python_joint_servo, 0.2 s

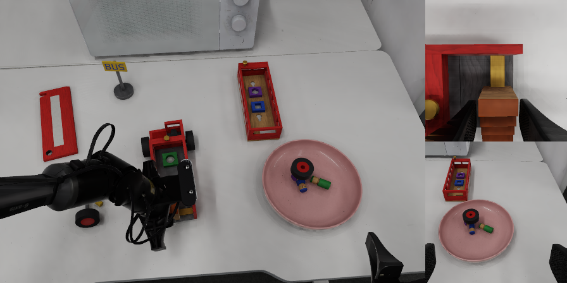R joints -1 -2 -28 -3 63 2, 109 -320 252, 86 -4 -50, -4 -100 1, 100. L joints -48 113 -60 -11 28 49, 255 16 38, 13 -24 -96, -99 -10 -11, 36. Camera 0 -54 693, 53 -4 -85, -7 -100 0
right.servo_j([-0.011, -0.041, -0.491, -0.053, 1.101, 0.032])
right.gripper.move(0.100)
left.servo_j([-0.832, 1.968, -1.050, -0.192, 0.494, 0.859])
left.gripper.move(0.036)

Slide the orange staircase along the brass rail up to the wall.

left.servo_j([-0.849, 1.961, -1.092, -0.035, 0.619, 0.702])
